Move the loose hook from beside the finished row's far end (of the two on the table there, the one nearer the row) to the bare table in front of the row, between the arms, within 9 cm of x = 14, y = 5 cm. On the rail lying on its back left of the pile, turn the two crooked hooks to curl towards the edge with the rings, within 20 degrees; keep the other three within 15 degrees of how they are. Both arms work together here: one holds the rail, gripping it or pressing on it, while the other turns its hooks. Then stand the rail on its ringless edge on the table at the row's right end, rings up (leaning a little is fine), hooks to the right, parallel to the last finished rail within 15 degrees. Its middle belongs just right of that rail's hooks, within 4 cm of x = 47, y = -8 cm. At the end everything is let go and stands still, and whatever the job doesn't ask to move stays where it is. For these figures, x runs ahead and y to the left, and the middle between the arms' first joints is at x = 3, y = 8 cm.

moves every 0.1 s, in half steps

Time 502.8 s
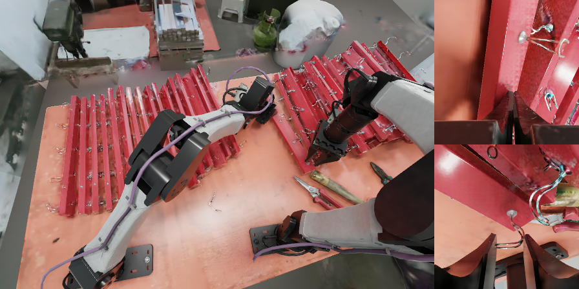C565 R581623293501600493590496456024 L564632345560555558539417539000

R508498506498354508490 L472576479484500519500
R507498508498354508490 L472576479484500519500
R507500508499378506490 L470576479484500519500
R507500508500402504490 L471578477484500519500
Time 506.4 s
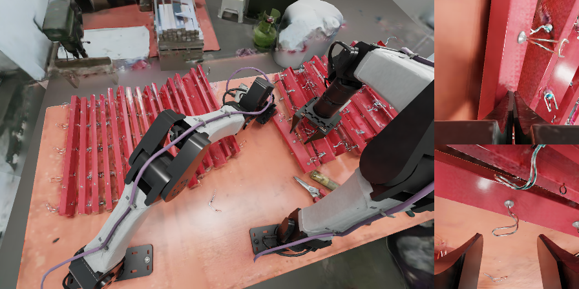C565 R575622313501600493566494425050 L565632345560555558538416539000

R496522507501522498500 L470578479483500521500
R496518507501518498500 L470576479483500521500
R498512508501514498500 L471576477483500521500
R500508509501510498500 L471576477483500521500
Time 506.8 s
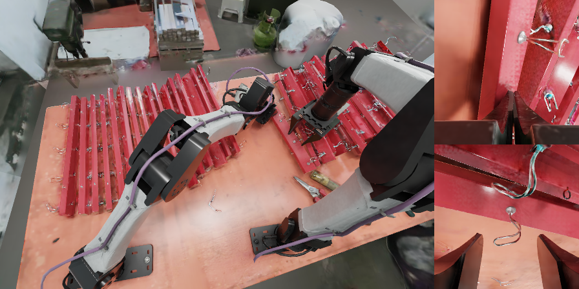C565 R575624313501600493561494421050 L565632345560555558538416539000

R499506506501508498500 L470576479483500521500
R500506504501508498500 L470576479483500521500
R498504504498506499500 L471576477483500521500
R498502504498506499500 L470576479483500521500
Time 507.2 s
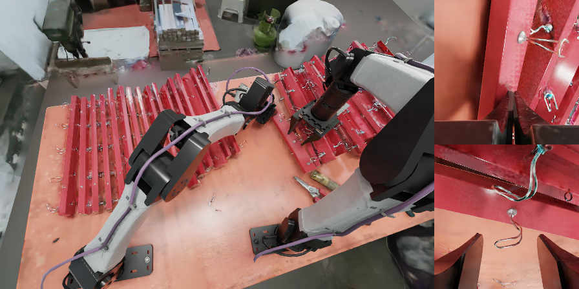C565 R575625313501600494560494420050 L565632345560555558538416539000

R498502504500506500500 L470576479483500521500
R498502504500506500500 L471576477483500521500
R498502504500506500500 L471576477483500521500
R500502504499506497500 L471576477483500521500
R500502504499506497500 L471576477483500521500
R500502504 L471576477483500521500
R500502504 L470576479483500521500
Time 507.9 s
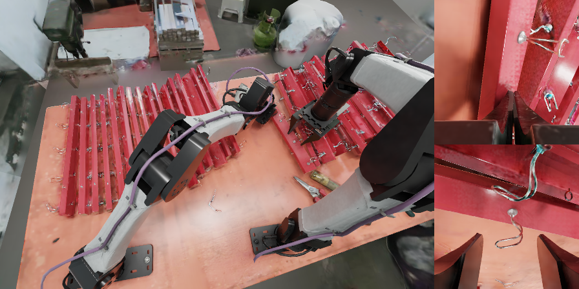C565 R575625313501600494559494419050 L565632345560555558538416539000

R500502504 L471576477483500521500
L471578477483500521500
L471576477483500521500
L471576477483500521500
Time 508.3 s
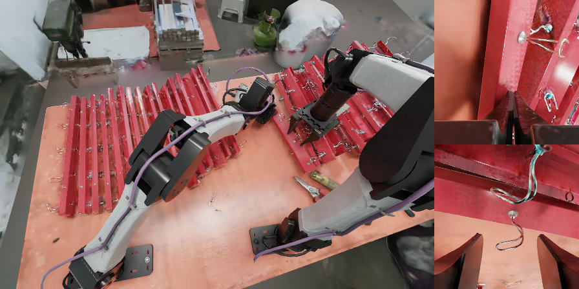C565 R575625313501600493558494418050 L565632345560555558538416539000

R503498504 L471576477483500521500
R503498504 L471576477483500521500
R503498504 L471576477483500521500
R504498502 L470576479483500521500
R504496502 L471576477483500521500
R504498502 L470576479483500521500
R502498501 L470576479483500521500
R502496501 L471576477483500521500
R503498499 L471576477483500521500
R504498496 L470576479483500521500
R504498496500500500461 L470578479483500521500
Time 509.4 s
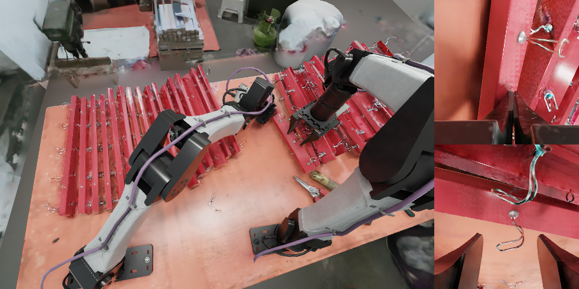C565 R575625314501600493557494418042 L565632345560555558538416539000

R502498496500500500461 L471576477483500521500
R500498496500498500477 L471576477483500521500
R499498497502498501488 L471576477483500521500
R499498497502498501488 L471576477483500521500
R499498497502498501488 L471576477483500521500
R499498497501476503490 L471578477483500521500
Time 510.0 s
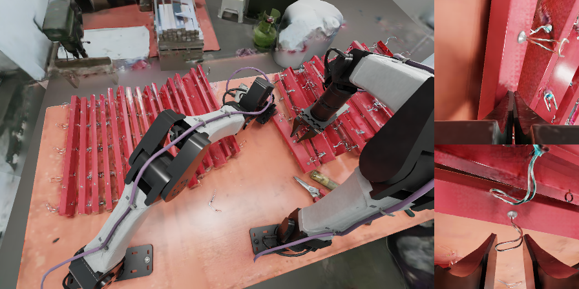C565 R575625313501600493557493418023 L565632345560554558538416539000

R499498497501454503490 L471576477483500521500
R499498497500418504490 L471576477483500521500
R501498498499392506490 L469578478483500521500
R500498500498374508490 L468578479483500521500
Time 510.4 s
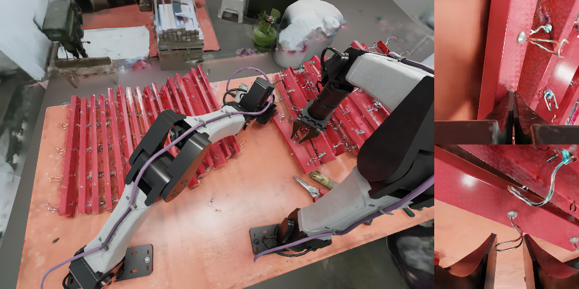C565 R575625313502600493581494442023 L565632345560554558538416539000

R502498501497366510490 L468578479483500521500
R502498501497362510490 L469576478483500521500
R503498504497362510490 L469576478483500521500
R503498504498384508490 L469576478483500521500
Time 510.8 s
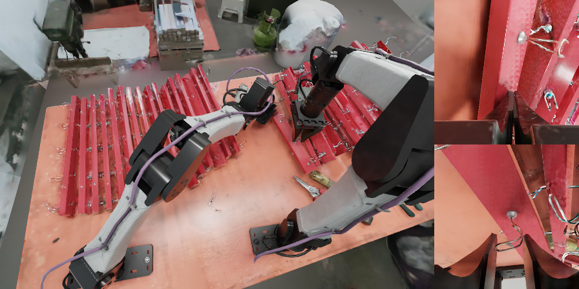C565 R575625313502600493600497499023 L565632345560554558538416539000

R503498504498406508490 L469576478483500521500
R501498503499436506490 L469578478483500521500
R501498503500460504490 L469578478483500521500
R499498502501476503522 L469578478483500521500
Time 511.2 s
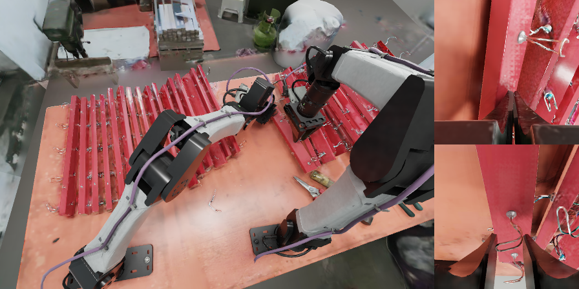C565 R576625313502600492596500527025 L565632345560554559538416539000

R498498504502484501522 L469578478483500521500
R497498501502488501517 L469576478483500521500
R497498501502490501500 L469576478483500521500
R496498498501490503500 L471576477483500521500
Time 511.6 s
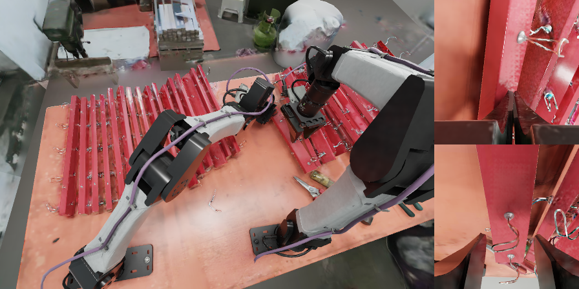C565 R576625313502600493596500529044 L565632345560554559538416539000

R496498498501490503500 L471576477483500521500
R495488497499492502500 L472546479485500517500
R495478497499492502500 L476516481488500514500
R494470499499492502500 L479492483491500513500
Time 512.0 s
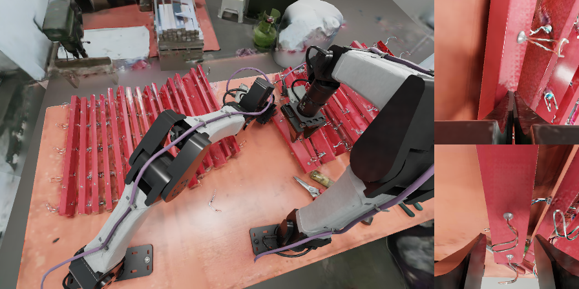C565 R576625313502600493595500530044 L565632345560554559538416539000

R494460499500492500500 L468466475492500512500
R491456496500492500500 L453442470493500510500
R490458488497492501500 L446426469494500508500
R483460489497492496500 L439410474497500505500
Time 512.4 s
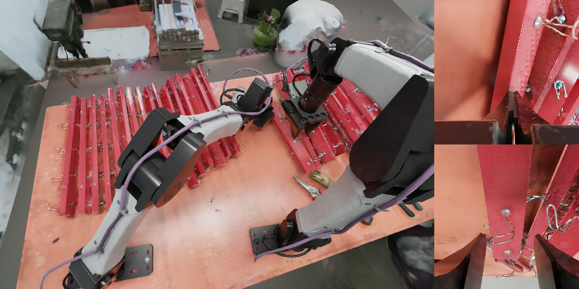C565 R576622316502600495595499531044 L561632341558559556542420542000

R479460492499492493500 L431394481
R476460495503492490500 L422378490506502496500
R484464492502496492500 L451360509514502489500
R494466490 L484354519520502483500
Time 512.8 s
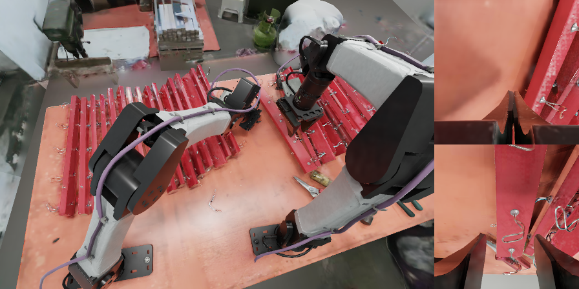C565 R573621317505600495594497535044 L548632337551569552548427549000

R489466495505500489500 L482350513521504481500
R478466500508500484500 L461350503518506482500
R478466500509498487500 L465354503518506482500
R487468498509500491500 L479356514521504479500
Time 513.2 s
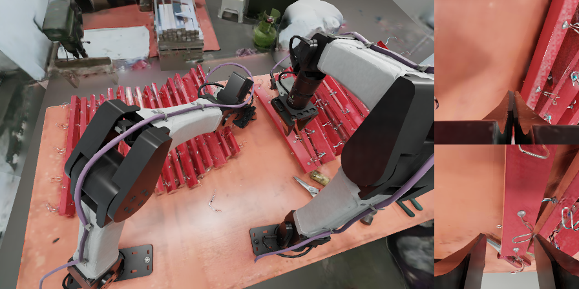C565 R569620317510599496593492536044 L543629336551569551548428549000

R490468502511502487500 L476354513521504479500
R493470501510502489500 L485370504518506482500
R483472507514500485500 L463360502521506486500
R485472508513498487500 L473360509521506484500
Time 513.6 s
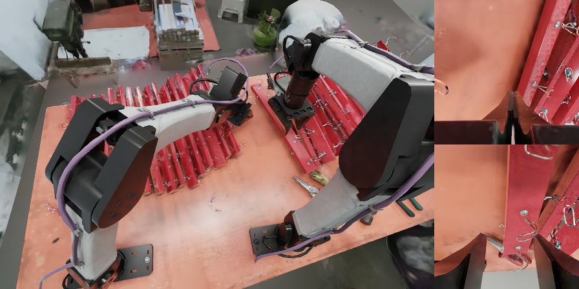C565 R568620318514599497593488536044 L538625336551569552548427549000

R480474513518498482500 L456356503521508488500
R478476513520498479500 L446356500522510491500
R479478514521498475500 L430360488521512499500
R481482511523498471500 L421362483522514504500
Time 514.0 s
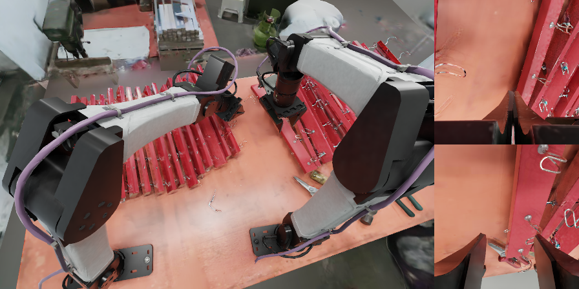C565 R562619320524597503589477539044 L528618335549570552552429547000

R487486509523500471500 L420368480522518509500
R495486506525500468500 L419378473522520513500
R501486507528500467500 L417386470521522517500
R506486505529500465500 L416392467520522519500
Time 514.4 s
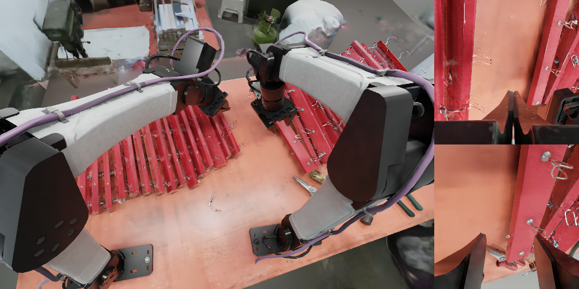C565 R560621321537592510584462539044 L515611332544574550563434541000

R510486507530498466500 L414392466521522521500
R509486509530498466500 L413392468521522520500
R509486509531498464500 L413390468523522521500
R509484509531498464500 L413386472523520521500
